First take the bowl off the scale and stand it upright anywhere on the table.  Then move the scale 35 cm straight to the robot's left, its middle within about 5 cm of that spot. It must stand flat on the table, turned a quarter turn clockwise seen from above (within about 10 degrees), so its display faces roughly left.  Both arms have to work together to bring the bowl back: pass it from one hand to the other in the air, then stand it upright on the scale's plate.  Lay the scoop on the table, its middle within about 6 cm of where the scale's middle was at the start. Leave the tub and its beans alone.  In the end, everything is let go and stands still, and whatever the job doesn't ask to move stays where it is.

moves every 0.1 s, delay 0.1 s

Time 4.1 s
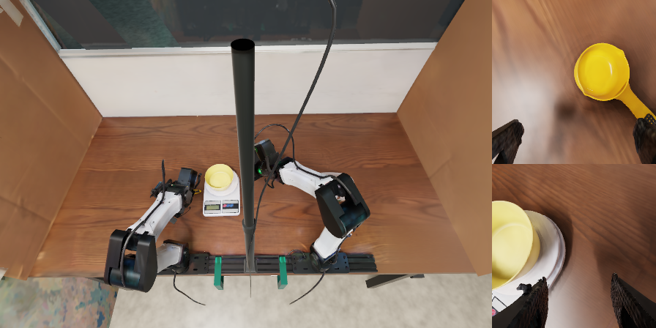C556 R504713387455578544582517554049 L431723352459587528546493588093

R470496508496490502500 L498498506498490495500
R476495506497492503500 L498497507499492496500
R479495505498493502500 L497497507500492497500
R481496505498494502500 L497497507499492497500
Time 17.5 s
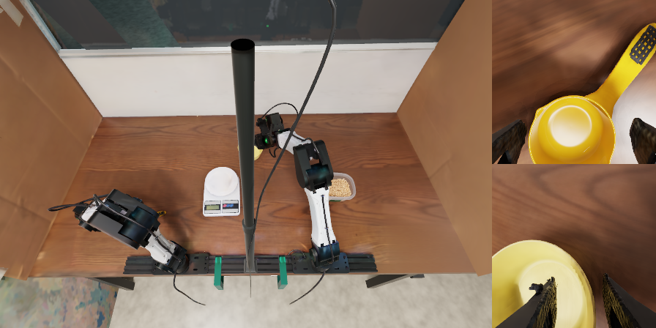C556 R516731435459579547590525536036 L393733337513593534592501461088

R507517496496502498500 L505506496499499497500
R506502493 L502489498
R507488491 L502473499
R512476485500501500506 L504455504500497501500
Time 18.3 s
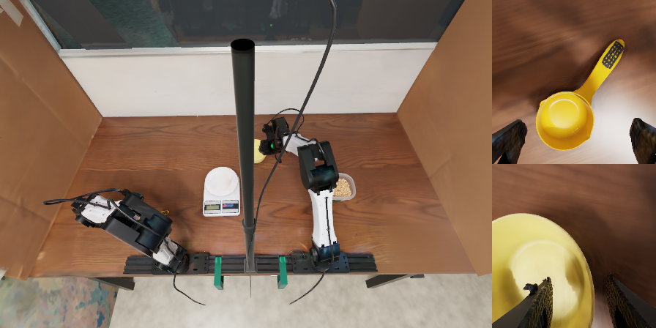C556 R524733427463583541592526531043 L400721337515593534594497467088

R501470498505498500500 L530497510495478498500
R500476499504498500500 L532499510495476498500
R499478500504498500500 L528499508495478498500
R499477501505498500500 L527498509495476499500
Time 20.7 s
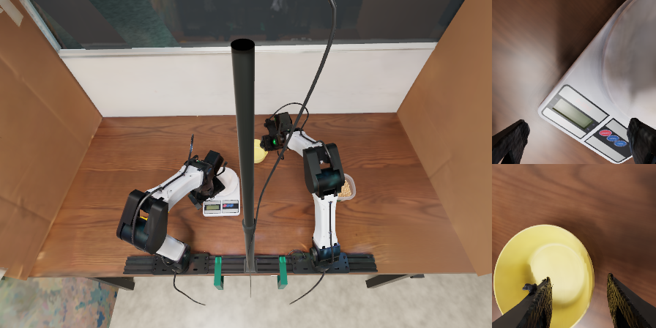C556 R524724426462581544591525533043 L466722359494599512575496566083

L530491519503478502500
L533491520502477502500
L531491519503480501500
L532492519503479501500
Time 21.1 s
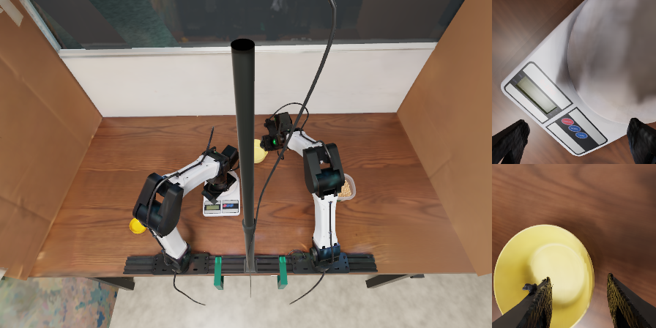C556 R524724426462581544591525533043 L477722364492599508562499579083

L535492518502478501500
L534493517503480500500
L533495515502481500500
L530494513502483500500
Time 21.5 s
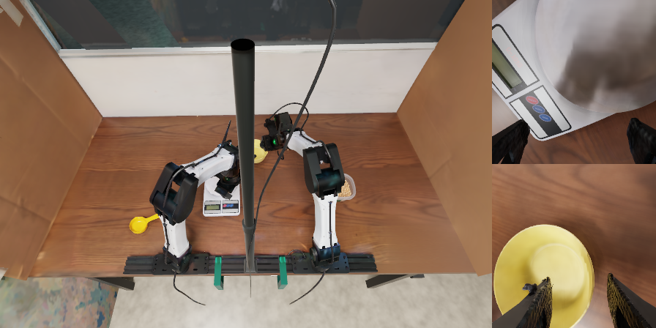C556 R524724426462581544591525533043 L487722368490599504546501589083

L531495514502485500500
L526496511502487500500
L520495509502490500500
L516497507503493501500
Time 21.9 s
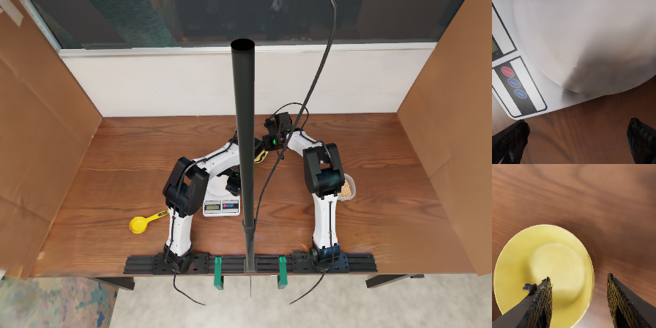C556 R524724426462581544591525533043 L495722371491600501534502594083

L515498507503496501500
L514498506503497501500
L513498506503498501500
L513498506503498501500
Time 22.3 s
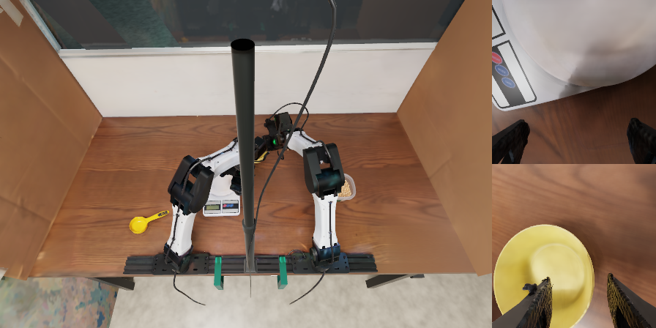C556 R524724426462581544591525533043 L498723373491600501530502596083

L513498506502499501500
L513498506502499501500
L510497505502499502500
L508496503503499502500
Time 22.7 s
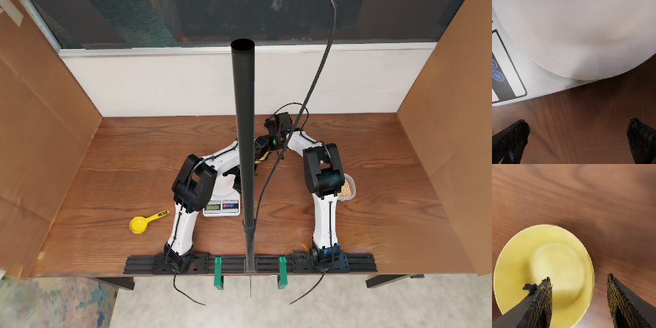C556 R524724426462581544591525533043 L500725374491600500529502596083

L506495502503499501500
L505494502503499501500
L505494503503500501500
L505494503503500501500
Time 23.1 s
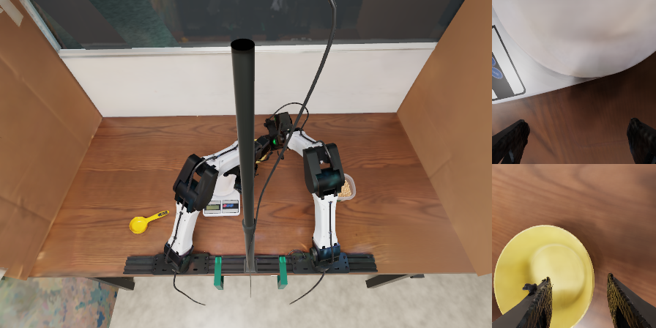C556 R524724426462581545591525533043 L501725374491600500528502596083

L503495503503500502500
L501497502
L499499502
L498500502
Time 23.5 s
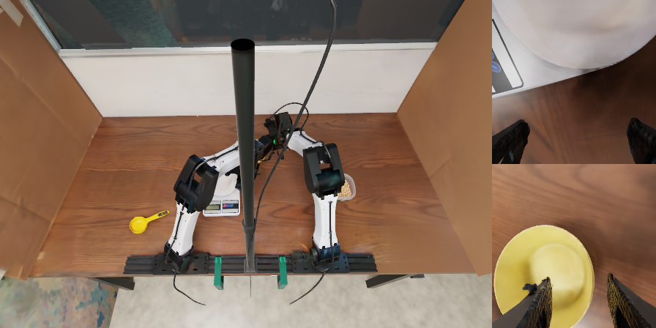C556 R524724426462581545591525533043 L502723374491600502528500596083

L499501501
L499501501
hold
hold
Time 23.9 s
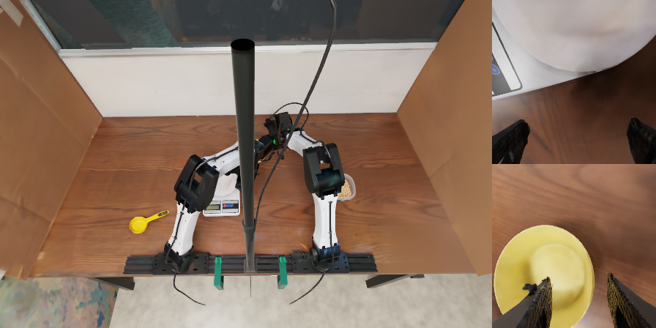C556 R524724426462581545591525533043 L502723375489599503528500596083

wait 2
L504509500
L508519500500500502500
L509527500500500502507
L509529500501500502507
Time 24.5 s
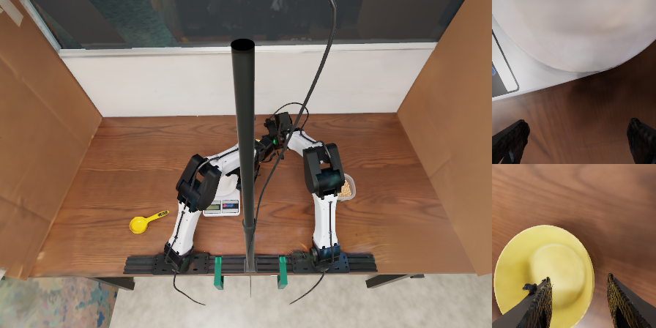C556 R524724426462581545591525533043 L503727375488599502528501596085

L505524500
L499516497
L495517495499499503500
L494518495
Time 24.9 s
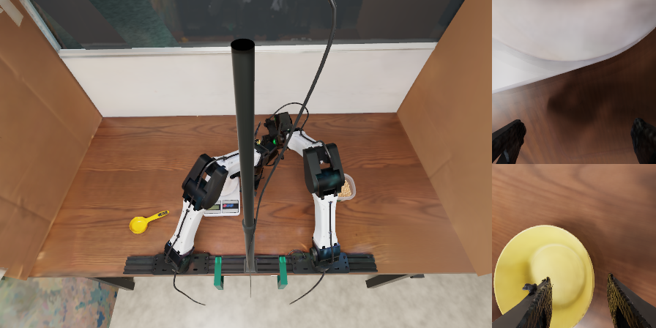C556 R524724426462581545591525533043 L506732376488599505528499596089

L494519495
L494517494
L494516494
L495516495
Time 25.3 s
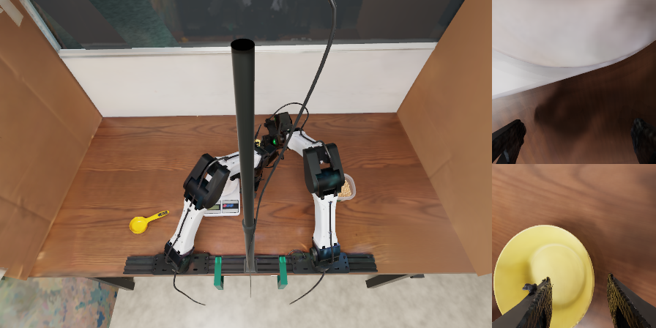C556 R524724426462581544591525533043 L506736376487599505528499596089

L495517494
L495516494
L494512494
L494510494
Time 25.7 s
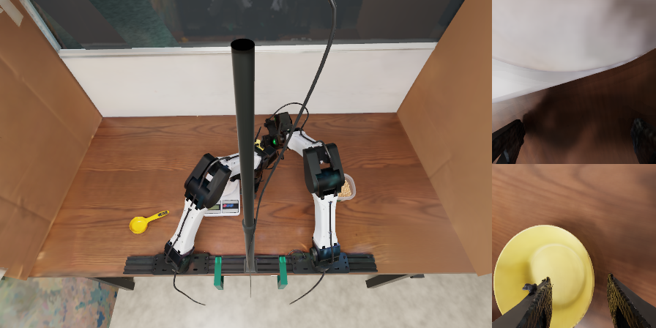C556 R524724426462581544591525533043 L506738376487599505528499596089

L495510494
L495510494
L495510494
L495510494
L495510494
L495510494
L495510494
L494510494
L495510494
L495510494
L495510494
L494503494
L494495494
L486496496
L480496499
L474497494
L469498490
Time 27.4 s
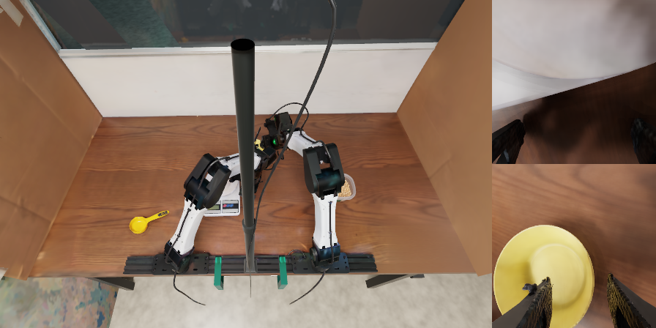C556 R524724426462581544591525533043 L504738375486599504528500596090

L465497487
L464497485499502500500
L457499483498505502500
L455499485498507503500
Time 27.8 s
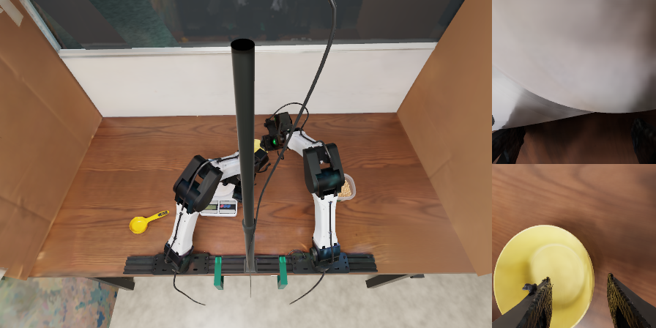C556 R524724426462581544591525533043 L498737371489599505528498596089

L453499487499511504500
L452499489499513504500
L451498493500516505500
L451498495501519505500
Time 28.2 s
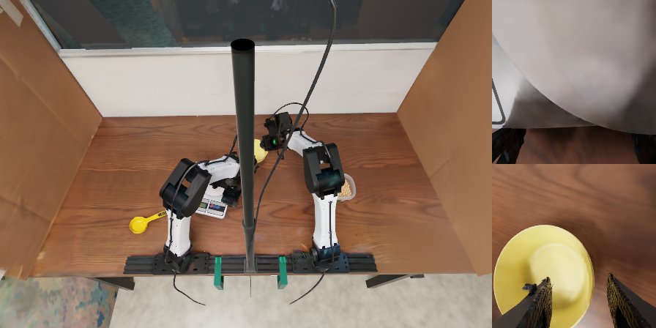C556 R524724426462581544591525533043 L487737366491600503535500594089

L452497499502522504500
L452496501502524503500
L452495503501525503500
L454494505501526502500
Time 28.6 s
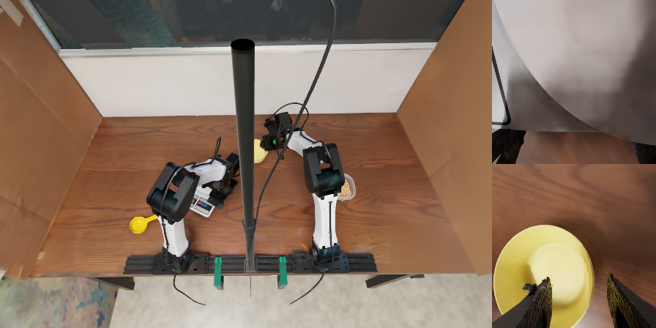C556 R524724426462581544591525533043 L476738365493600504552500586090

L455495507500528501500
L456495508500529501500
L458495511500530500500
L460494512501531500500
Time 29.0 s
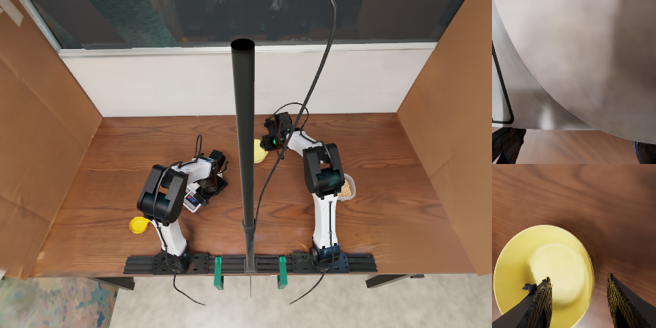C556 R524724426462581544591525533043 L464737366496600502570501572090

L462494515502532500500
L461494517502532501500
L465494520502532501500
L465494526503532501500
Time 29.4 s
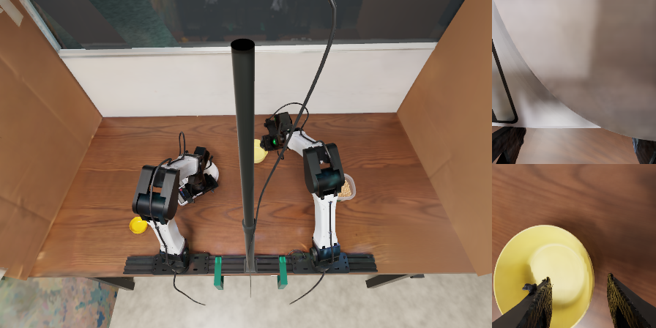C556 R524724426462581544591525533043 L454737369500600500586500551090

L467495530503532501500
L468496534504531501500
L470496536505530502500
L500500500500500500500
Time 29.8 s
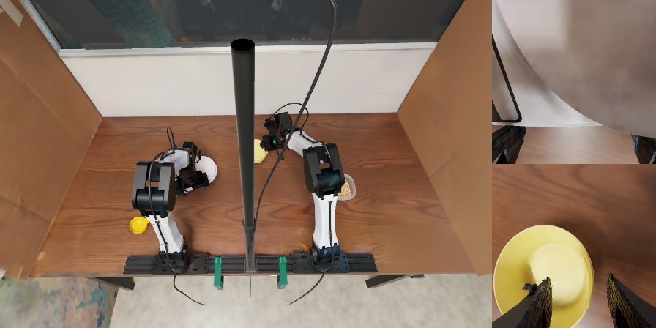C556 R524724426462581544591525533043 L446736373502600497596499529090

L500500500500500500500
L503499497502496500500
L503499496502497500500
L503499495
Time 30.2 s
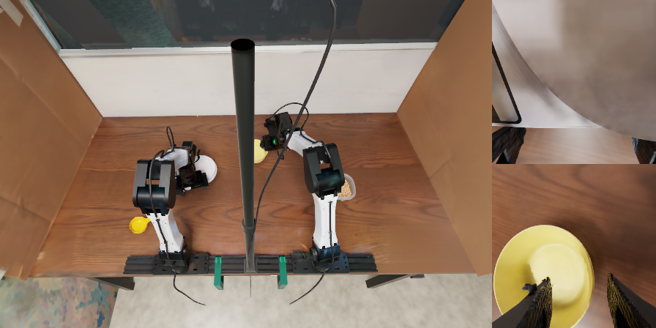C556 R524724426462581544591525533043 L445737373501600495596500527090

L502497498
L501496500
L501495500
L501495500
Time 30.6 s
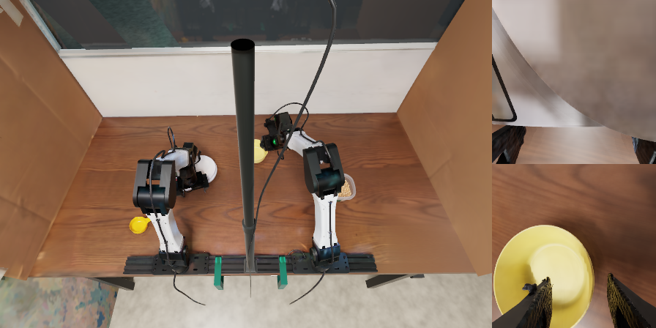C556 R524724426462581544591525533043 L446738372501600494596501528090

L501495500
L501495501
L501497501
hold
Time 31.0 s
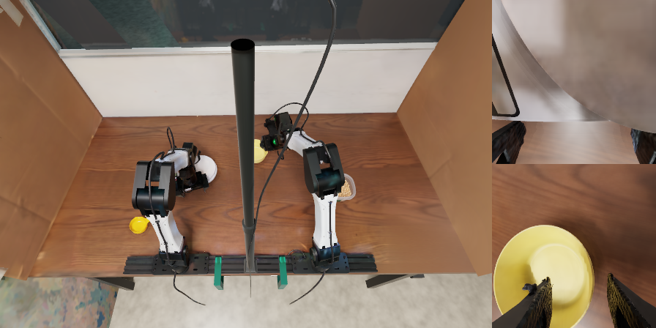C556 R524724426462581544591525533043 L446737372501600496596500528090

hold
hold
L507499501503497500500
L512497502505494500500
L515496501506492501500
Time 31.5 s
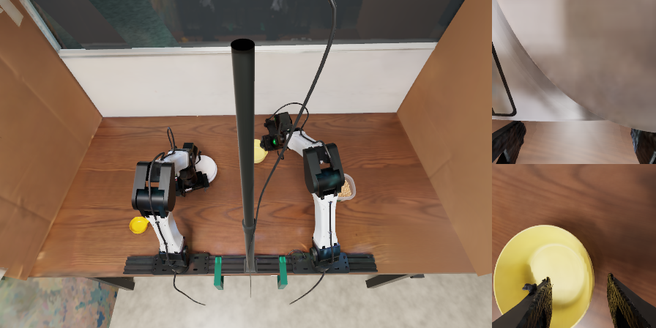C556 R524724426462581544591525533043 L447737372501600498596500529090

L514497502507491501500
L505498507504493502500
L496499512501494502500
L486497517500504501500
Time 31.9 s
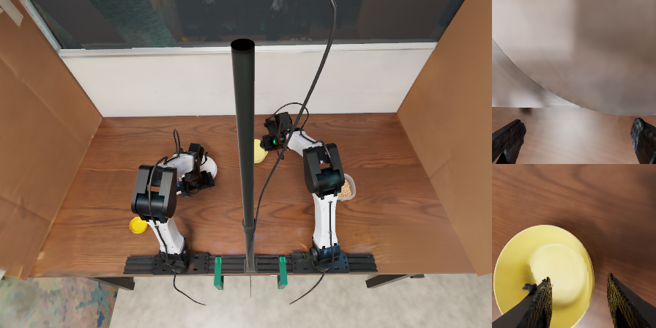C556 R524724426462581544591525533043 L452735373501600505594497534090

L480494520499513501500
L474497520498520501500
L473501520498524501500
L473504524499525501500
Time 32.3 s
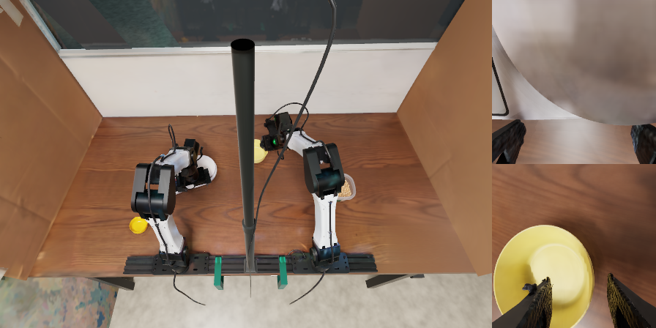C556 R524724426462581544591525533043 L448733377502600505597497525090

L469505529500523502500
L470506528500519503500
L472507525500515504500
L475507522501509504500
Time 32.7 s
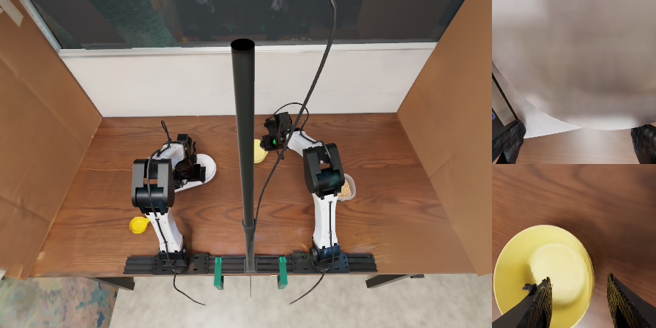C556 R524724426462581544591525533043 L444732382506600503600494504090

L479507518501504505500
L480508508501501505500
L481508501501499505500
L480497495501499505500
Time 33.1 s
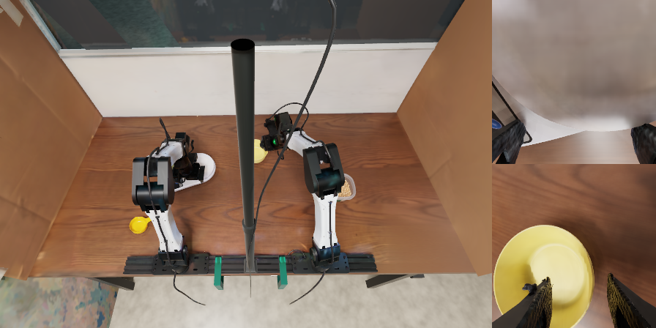C556 R524724426462581544591525533043 L443732383507600503600493498090

L480485489500499505500
L482470488500499504500
L488457489
L492467498
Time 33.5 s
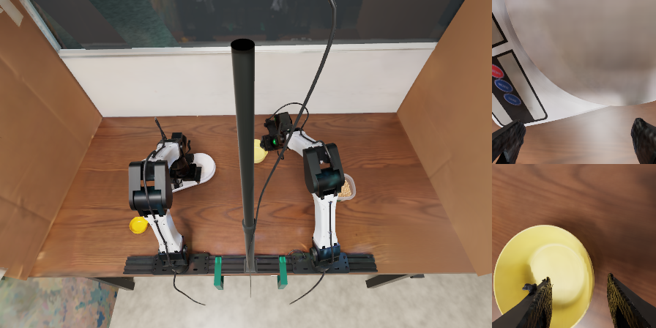C556 R524724426462581544591525533043 L440727379504600502600496499090

L492480508504500502500
L492491508
L492495505
L493495505
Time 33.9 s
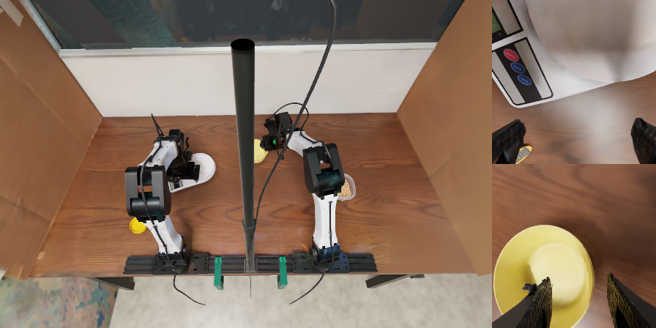C556 R524724426462581544591525533043 L439722378503600503600497499090

L493495505
L494496505
L496498503
L498500501
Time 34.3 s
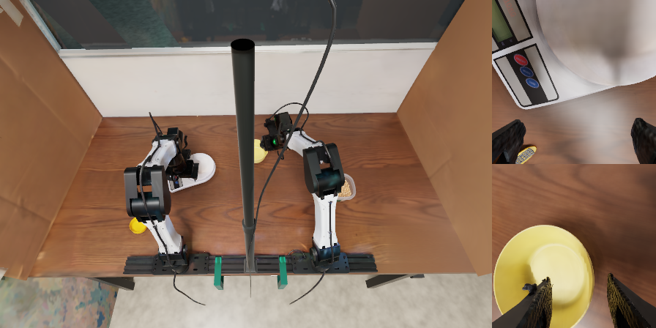C556 R524724426462581544591525533043 L438720380502600505600498499090

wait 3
L500502500
hold
L500502500
L500502499
L500502499
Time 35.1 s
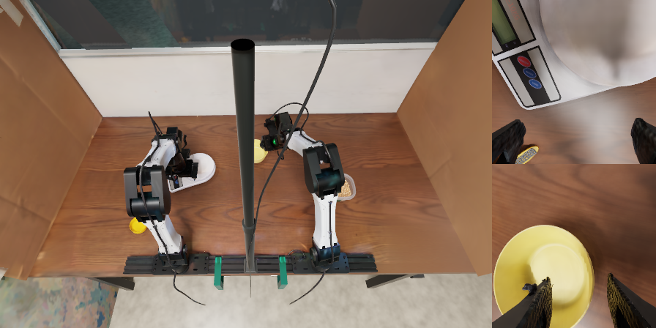C556 R524724426462581544591525533043 L438720380502600505600498499090

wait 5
L507508496499495500500
L514515492499490500500
L522524486498483500500
L528528482497480500500
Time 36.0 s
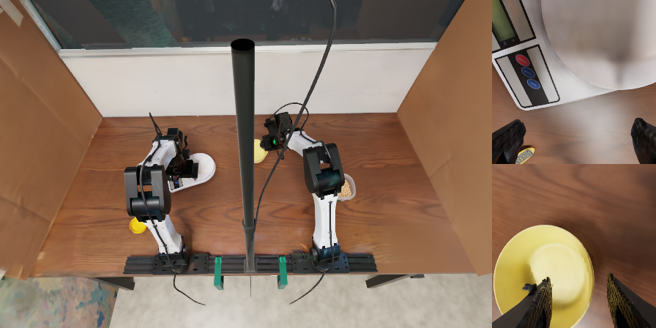C556 R524724426462581544591525533043 L439722380501600505600498504090

L522520485498484500500
L518519488499484500500
L515520490500486500500
L515520489499487500500
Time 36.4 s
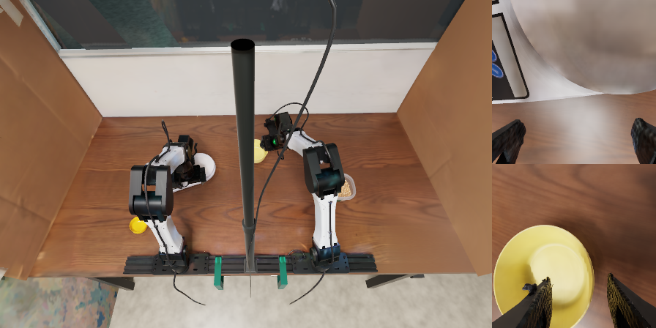C556 R524724426462581544591525533043 L445729377501600504598498519090

L510520490498491501500
L506519493498494501500
L504518493498497501500
L504516493
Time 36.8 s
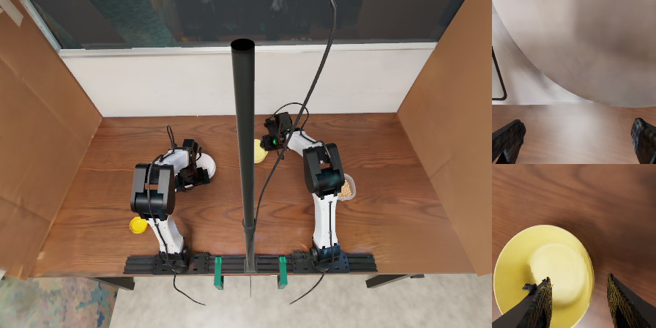C556 R524724426462581544591525533043 L447734376501600505596498527090

L504515493
L504515493
L504515492
L504514491
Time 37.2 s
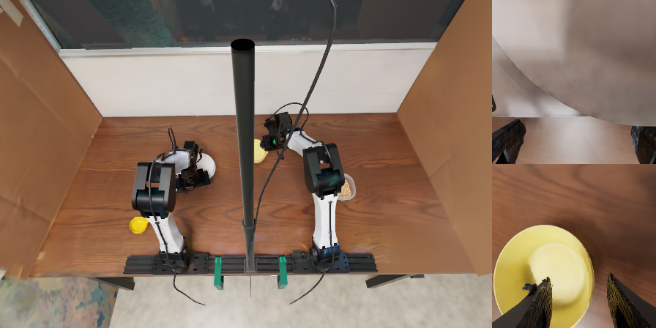C556 R524724426462581544591525533043 L447737377501600505596498528090

L504511491
L504508492
L504507492
L504507492
L504507492
L504507492
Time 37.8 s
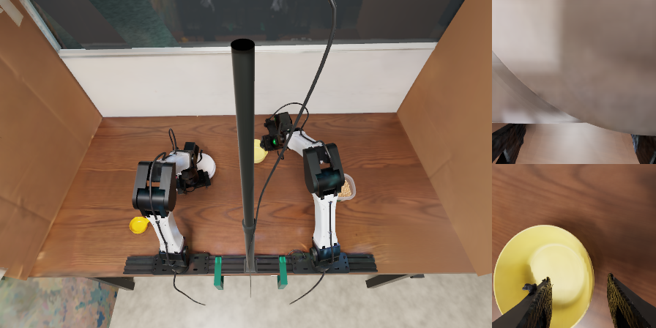C556 R524724426462581544591525533043 L447738377500600505596499528090

L504507492
L503507492
L503506492
L503506492498500498500
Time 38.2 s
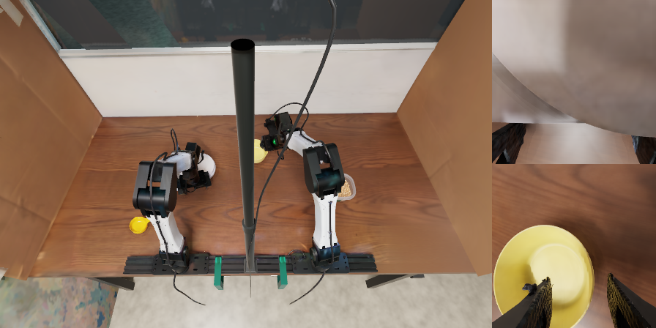C556 R524724426462581544591525533043 L447738377498600505596501528090

L503506492498500498500
L503506492497500498500
L503506492497500498500
L503506493498500498500
L503506492497500498500
L503506492497500498500
L503506493498500498500
L503500493497500498500
L503493493497500498500
L500493502497500498500
L498492514
L493490526502507498500
L486488528502512498500
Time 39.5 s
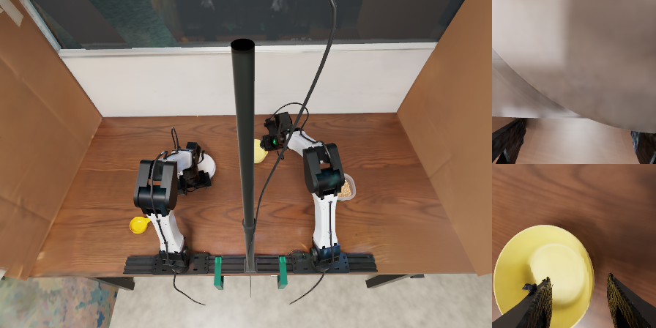C556 R524724426462581544591525533043 L447738376498600501596502527090

L480489528502517498500
L478491531502520498500
L476493535504521499500
L476494537505521499500
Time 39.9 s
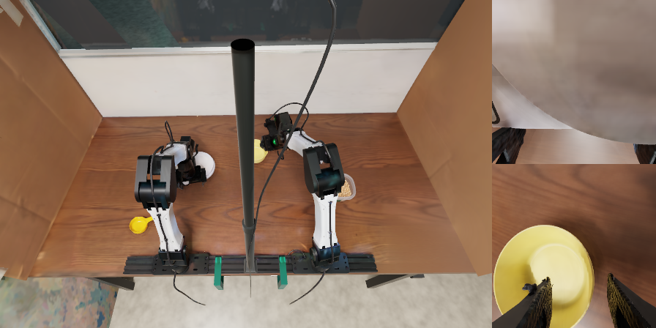C556 R524724426462581544591525533043 L442737381501600497599500516090

L480494534505518500500
L482494534505515500500
L487494527505511500500
L491494522505508500500
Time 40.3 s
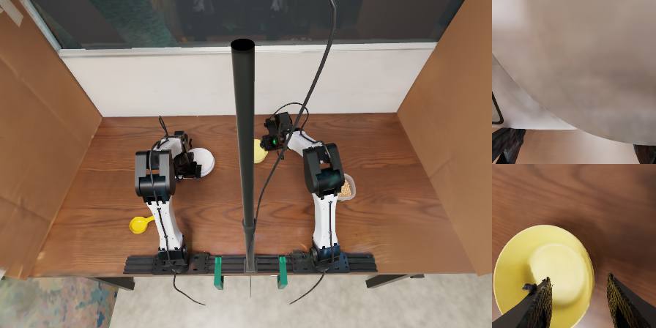C556 R524724426462581544591525533043 L437737388501600497600499501090

L493495511505505500500
L494495503505504500500
L494484496505503500500
L494472491505503500500
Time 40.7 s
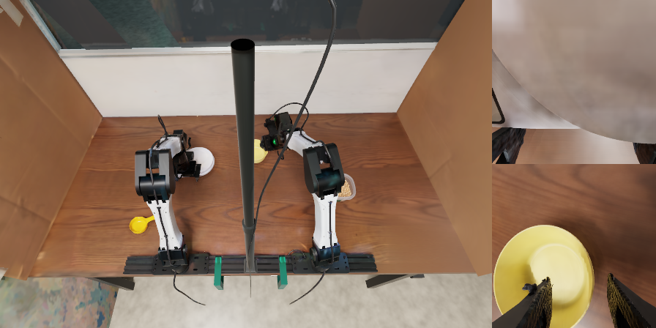C556 R524724426462581544591525533043 L436737388501600497600499497090

L495456491504502499500
L496443493505501500500
L496455501506501500500
L496468510509501500500
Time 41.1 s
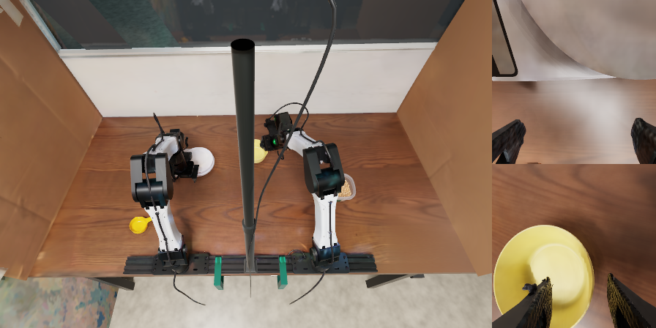C556 R524724426462581544591525533043 L436728383501600495600499496090

L496479509507500500500
L497483507505500499500
L497483507505500499500
L497483507506500500500
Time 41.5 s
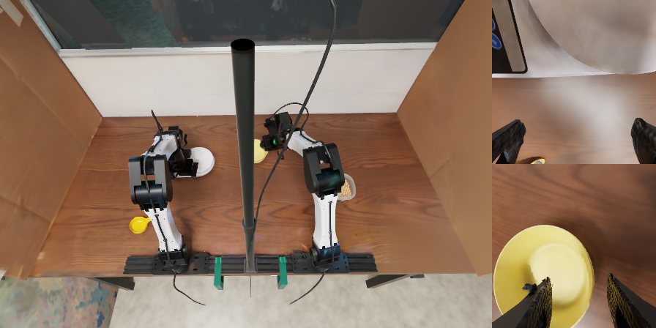C556 R524724426462581544591525533043 L435726384501600497600499496090

L497485506505500500500
L499488504504501500500
L499494503
hold
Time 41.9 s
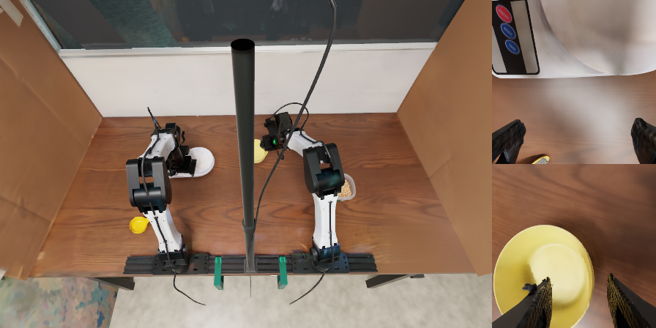C556 R524724426462581544591525533043 L434722386501600502600499496090

hold
hold
L507501508500507499500
L515500516501514499500
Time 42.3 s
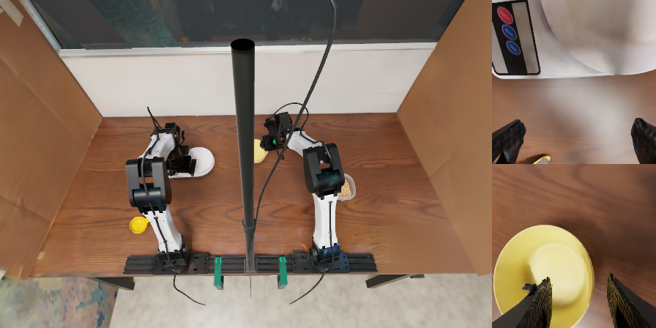C556 R524724426462581544591525533043 L434721386501600502600499495090

L522502524501521498500
L528509524499526498500
L531514523498528498500
L531514522498529498500
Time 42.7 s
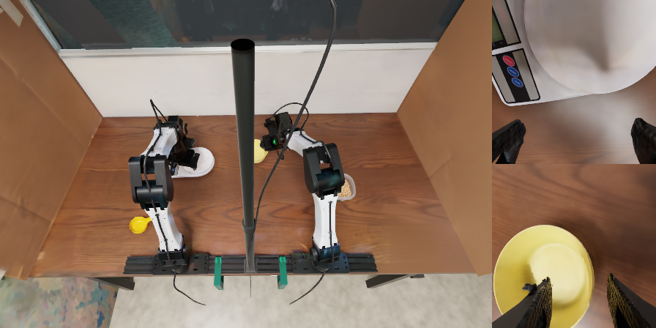C556 R524724426462581544591525533043 L438718394502600508597500477090

L531513523498529498494
L531513524498530498494
L532514524498530498495
L532514523499530498500
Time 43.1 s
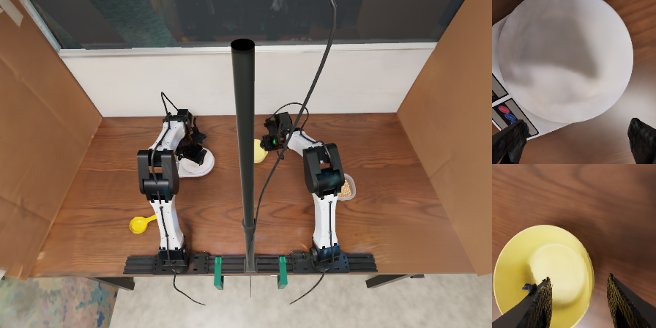C556 R524724426462581544591525533043 L446718403505600508587500451084

L532514523499530498500
L533515523498530498500
L532517523498528498500
L531519520498524498500
